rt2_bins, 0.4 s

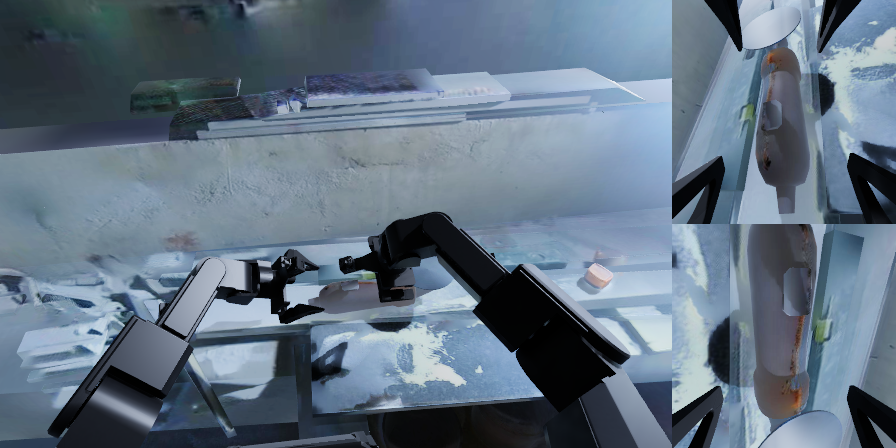R 573 -155 154, 37 10 -92, 93 4 38, 92. L 571 -10 143, 18 -86 -47, -94 -2 -33, 91. Camera 20 -23 782, 76 -5 -65, -10 -99 -4

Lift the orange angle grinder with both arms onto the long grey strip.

0 128 128 128 128 128 128 19 129 128 128 127 129 128 20
